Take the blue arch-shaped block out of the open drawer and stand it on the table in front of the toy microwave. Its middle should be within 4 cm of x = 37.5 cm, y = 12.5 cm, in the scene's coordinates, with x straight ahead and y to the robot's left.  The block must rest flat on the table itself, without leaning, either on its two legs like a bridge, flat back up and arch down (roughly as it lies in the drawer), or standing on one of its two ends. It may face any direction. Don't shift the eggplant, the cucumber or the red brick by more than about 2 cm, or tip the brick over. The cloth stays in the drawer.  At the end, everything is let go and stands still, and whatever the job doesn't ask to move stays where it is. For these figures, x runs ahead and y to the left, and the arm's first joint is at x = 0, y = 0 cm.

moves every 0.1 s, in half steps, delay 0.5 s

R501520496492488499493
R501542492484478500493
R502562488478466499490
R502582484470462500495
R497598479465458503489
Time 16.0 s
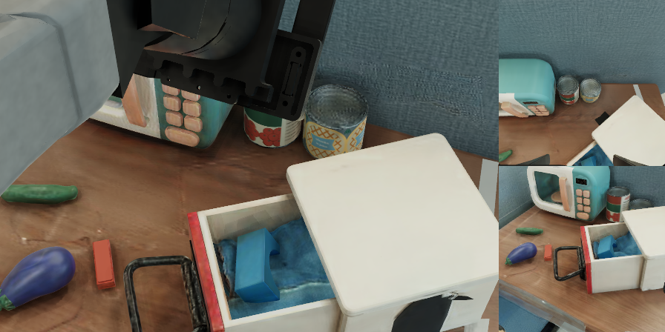C550 R502592344529567568592500461074

R493604477461456505500
R490600472463456505488
R490590472465460503500
R488580472469466504500
R488564474475476505500
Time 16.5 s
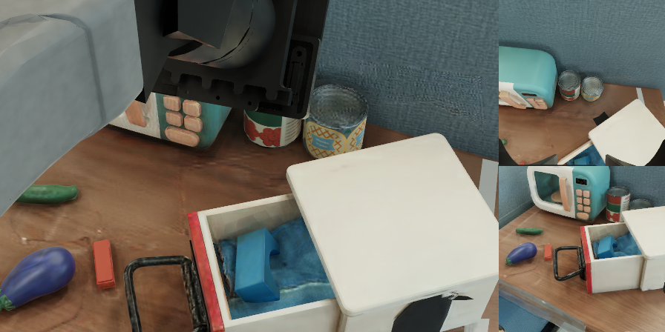C550 R504595344523570568596495473056

R488560474479480507500
R489556474479482507500
R489558474479484507500
R489558474477484507500
R489556474479486507500
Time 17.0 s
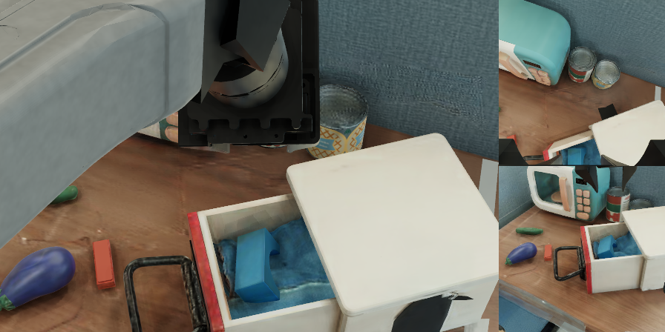C550 R505606343510579560599492494045

R489556474479486507500
R489552474481488507500
R489548474481492507500
R489542474483494508500
R489538476485496508500
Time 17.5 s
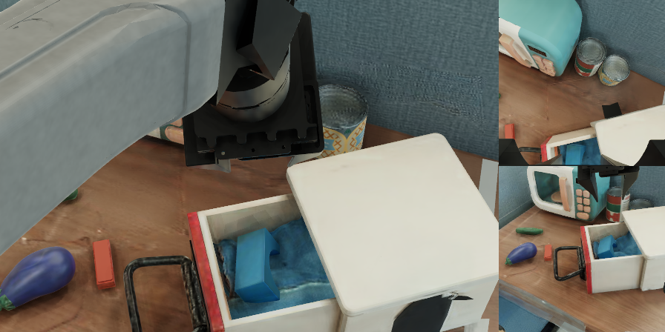C550 R505610342505582557599491505045

R489536478487496508500
R489536478487498508500
R489536478487498508500
R489532480487498508500
R492522487491498505500
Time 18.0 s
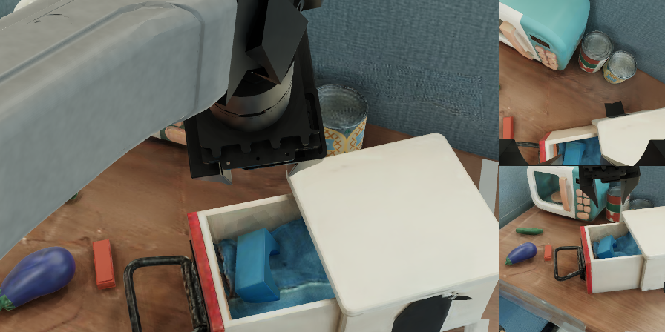C550 R505613341503584554599490510045

R497508494
hold
R502496502
R502496502
R502496502
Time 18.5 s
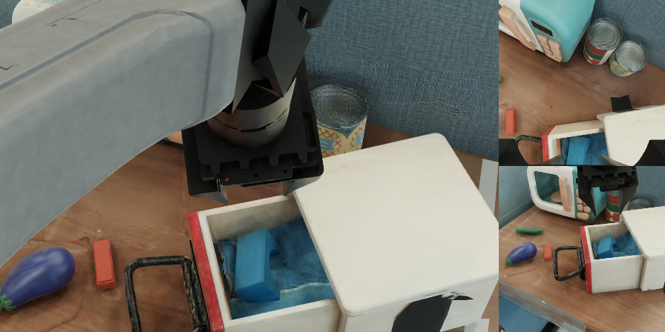C550 R504617339500587549599494512045

R502496502
R502496502
R502496502
R502496502
R502496502
R502496502
R502496502
R502496502
hold
R502496502
R502496502
R500496502
R505512507
R510526514
R510546512
R507562507
R502558502
R500552502
R501544504
R500544502
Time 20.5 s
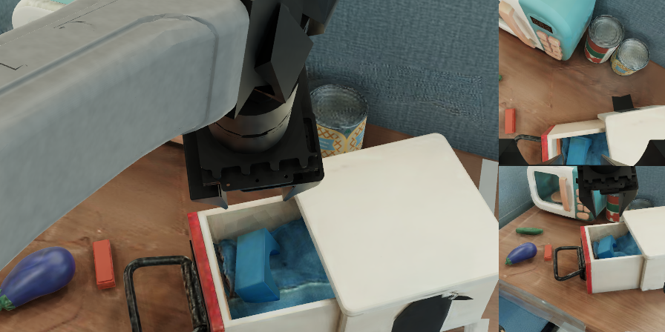C550 R504618339499587549599494512045

R500536500
R500534500
R500530500
R499534496
R497536494
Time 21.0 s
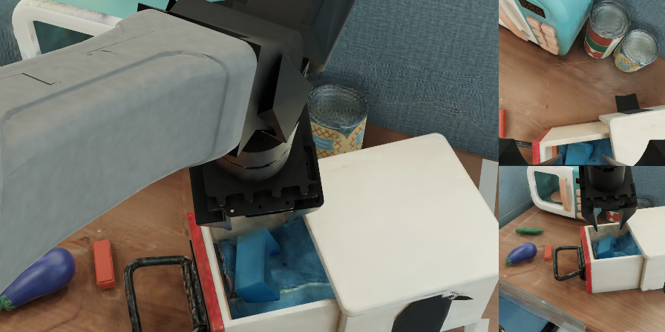C550 R505626339500587550599494512045

R497534494
R499534494
R499528496
R499524496
R496520497
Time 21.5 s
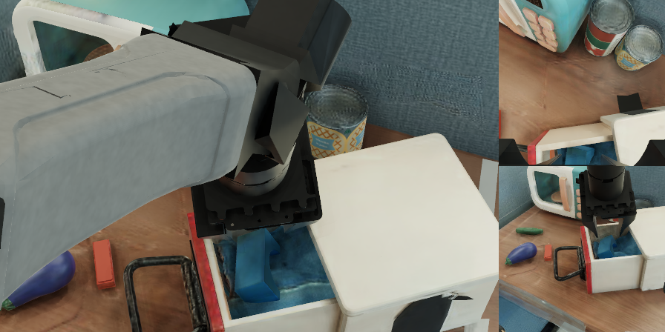C550 R505629339500586550599493512045

R497520495
R497520495495500503500
R497518494495500503500
R499512496
R498504498
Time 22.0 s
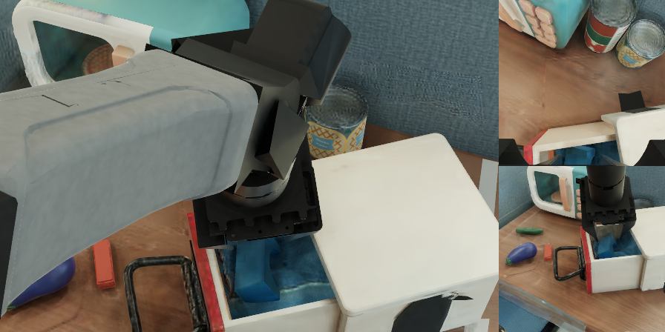C550 R505631338500586550599493512045

R498504498
R498504498
R498504498498500502460
R498504498498500502460
R500502498498500500468
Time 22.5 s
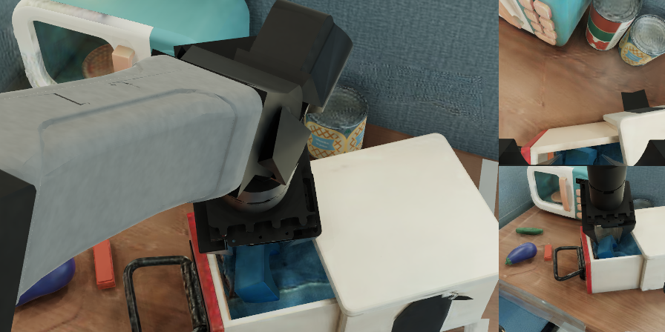C550 R505633338499587550599494512045

R500502498498502500470
R500502498498502500470
R500502498498502500470
R499484492
R498468486
R499440482
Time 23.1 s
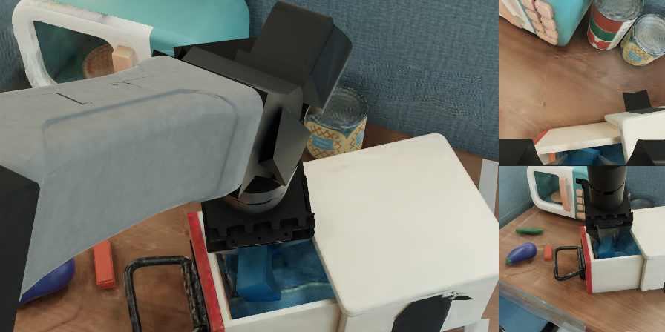C550 R504634338498587549599495512030

R499412480
R502386486
R505372493505500497490
R503402494505498497490
R499438490
R494468485
R494476487
R499472496506500497490
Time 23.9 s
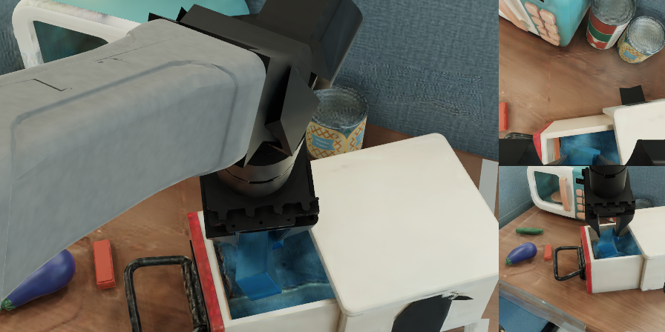C550 R504627336497588547599497511030

R502472500507500495490
R502472502509500495490
R503478505506500497490
R503486505
R503492505
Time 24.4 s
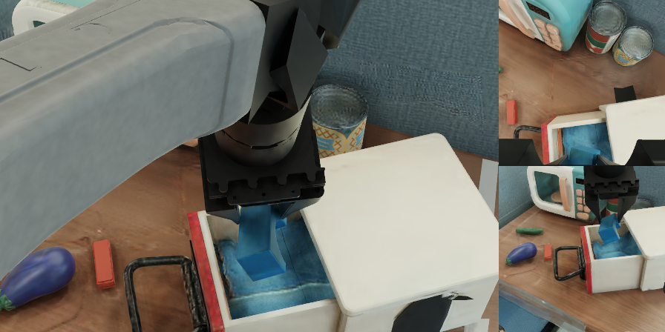C550 R505619335497589546599497512030

R499498504
hold
hold
R480498525505510509490
R461498549510520516490
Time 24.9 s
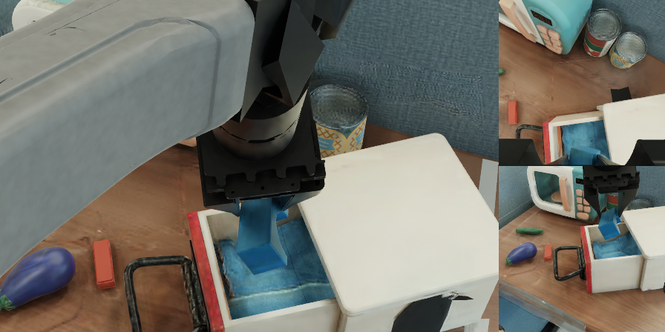C550 R505615335499588548599495511030

R463500549510520516490
R457504563513526520490
R456506569513534524490
R465508562511530522490
R458512569511532522490
R457512575513536524490
R465512564511532520490
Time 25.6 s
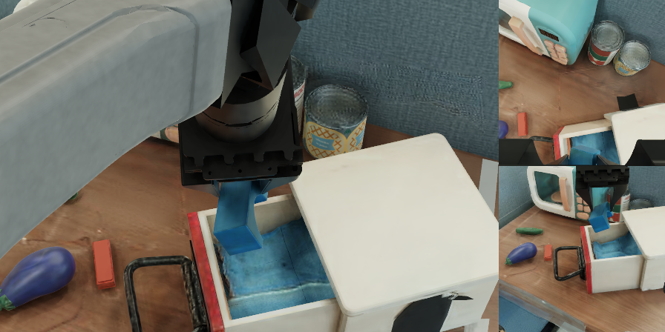C550 R501614338498586551600498507030

R460520569513534522490
R460528571513538524490
R467534560509534521490
R464556555509534525490
R465574550508538527490
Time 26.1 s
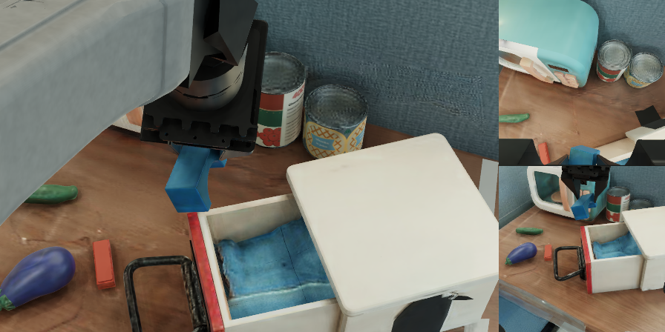C550 R491614350496581558599511491030

R472572539505532523490
R473582537507532523490
R479580537511534524490
R485574532511532522490
R488574525506522515490
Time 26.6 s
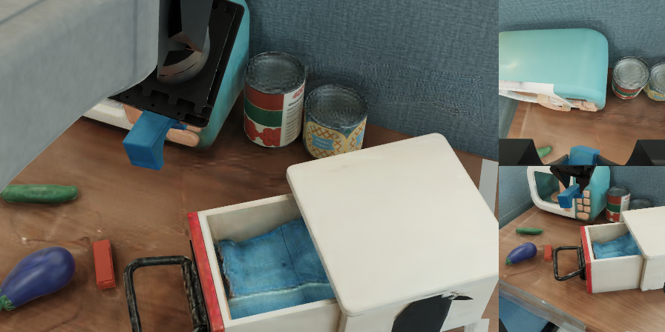C550 R484615361497575566594524477030

R493566521505514509490
R496560516505510505490
R495560509501506504490
R494558503499506504490
R494552501
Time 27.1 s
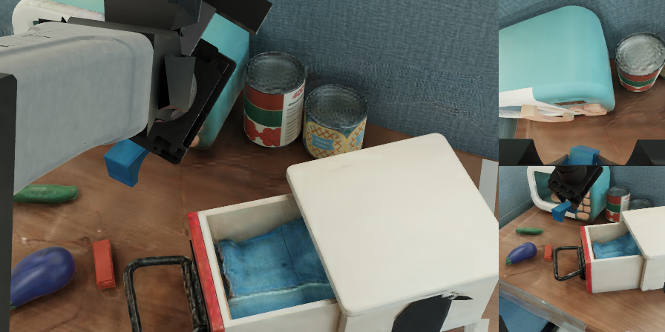C550 R479628366499572569585537463030

R492550497
R493548493
R493550493
R493552491496502501490
R493548491494502501490
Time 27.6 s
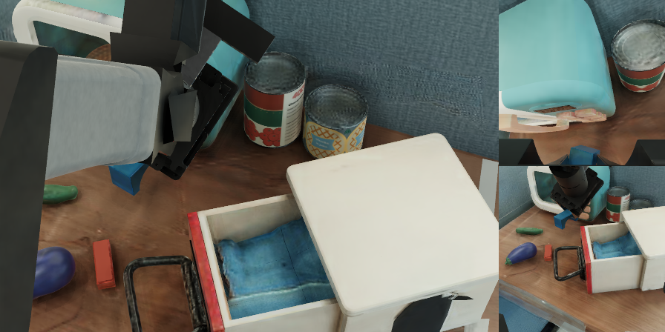C550 R479634369500570572583540461030

R493542489494502503490
R493536489494502503490
R493534489496502501490
R493534489494502501490
R494534487494504503490
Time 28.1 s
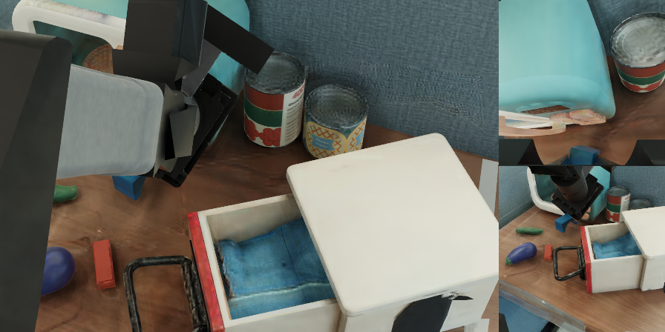C550 R479638370500569573583540461030

R494532487494502503490
R495520489
R498508498
R498504498
R498504498
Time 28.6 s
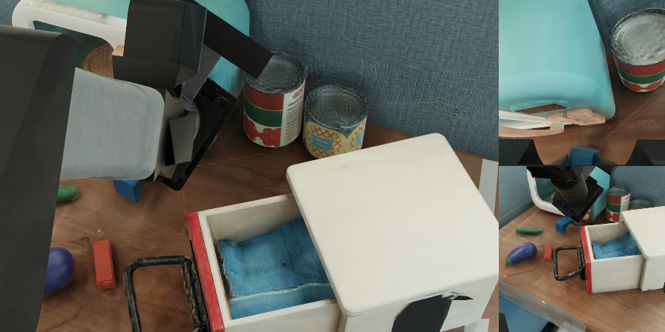C550 R479639370500569573583540461030

R498504498
R498504498
R498504498
R501504496
R501504496
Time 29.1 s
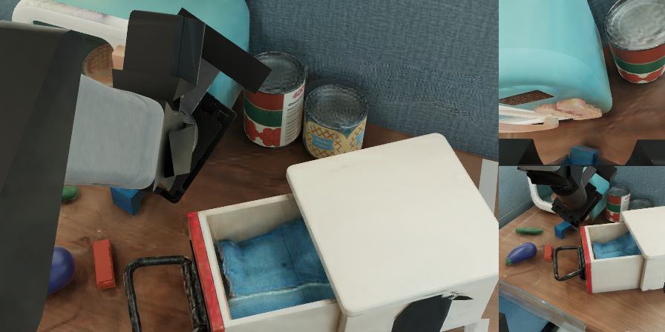C550 R479642368500570571582541460030

R501504496
R501504496
R501504496
R499504496
R501504496
R501504496
R499504496
R499504496
R501504496
R501502496
R501504496498500500517
R500502498498500500517
R499502496498500500516
R500498500
R501488508
R501488508
R501488508
R501488508
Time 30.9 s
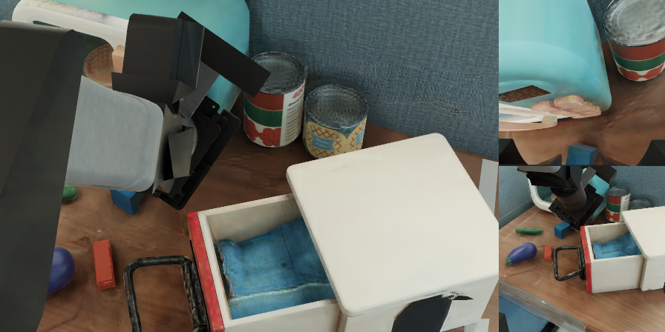C550 R478643368500571570582540459046

R506468499
R512448490
R510412475
R508380469506500499500
R502368470506500499500
R496374471506498499500
R495420479
R495464481
R498492488
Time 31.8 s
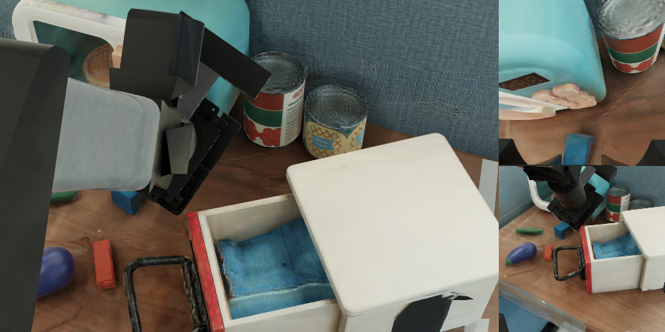C550 R478639364501573569582539458046

R499494494
R500490500
R501486504
R501484506
R501484508
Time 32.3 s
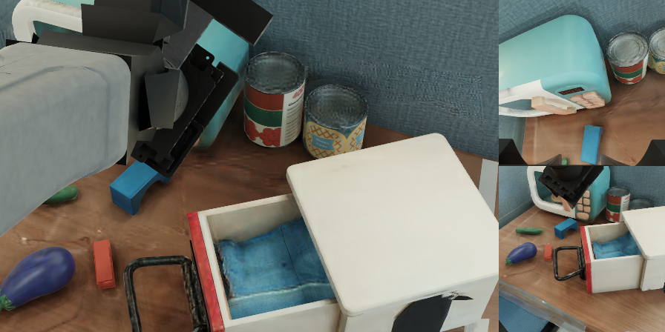C550 R478622360502570571582540459046

R501484508
R503488506
R502494502
R502496500
hold
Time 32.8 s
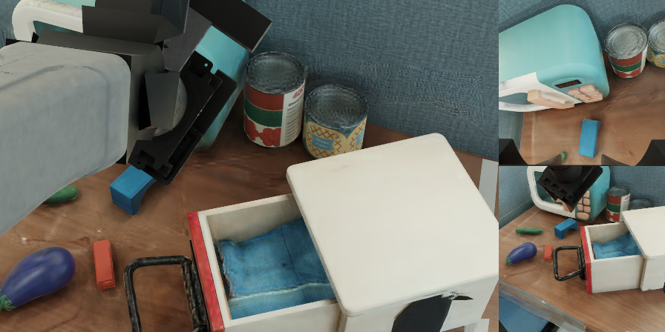C550 R478623359501572569582539459046

hold
hold
hold
hold
hold
hold
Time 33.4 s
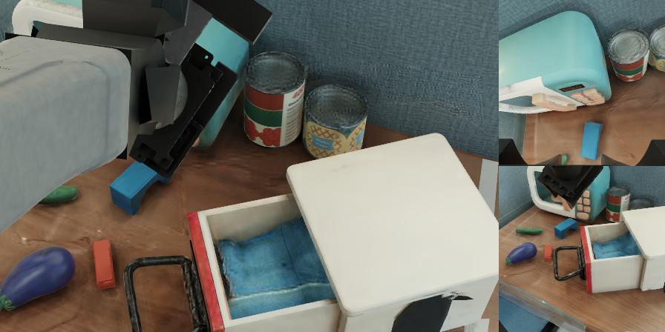C550 R478621360500571570582540460046

hold
hold
hold
hold
hold
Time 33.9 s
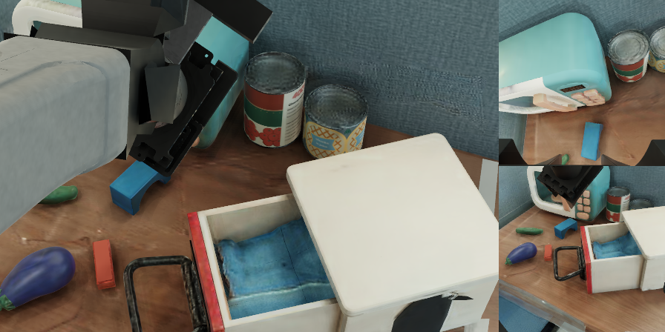C550 R478621360501571571582540460046

hold
hold
hold
hold
hold
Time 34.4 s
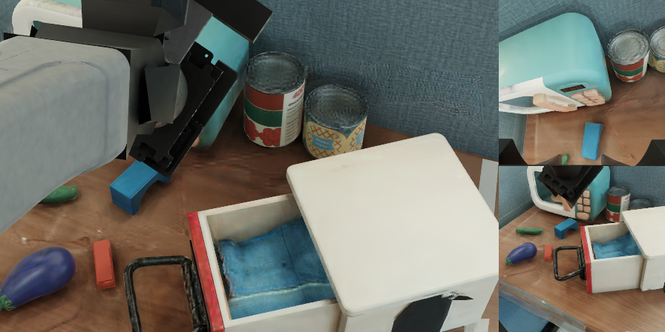C550 R478621360501571571582540460046

done
